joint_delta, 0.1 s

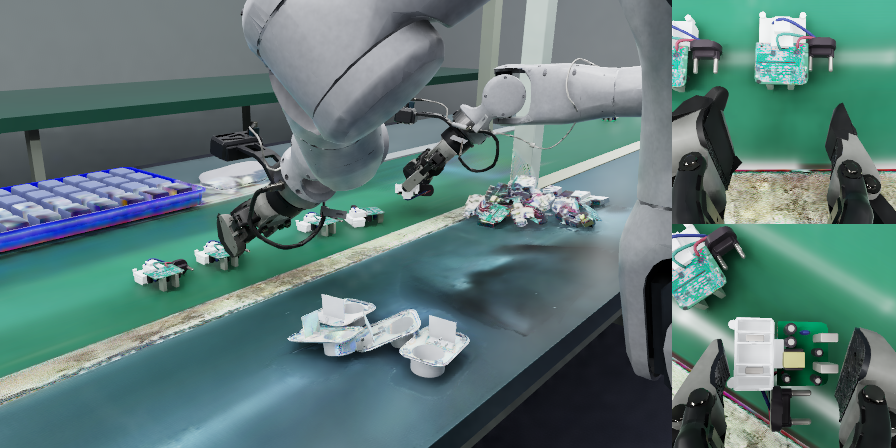R joints -59 -60 66 -74 -54 -19 43, 553 -225 59, 58 40 -71, 51 -86 -6, 75. L joints 45 -51 -18 -88 18 45 -10, 526 205 65, 77 0 -64, 0 -100 0, 61. Camera -154 734 355, 65 -69 -31, -73 -69 0

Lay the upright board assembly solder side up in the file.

R525480524485573531593482 L500500500500500500500501
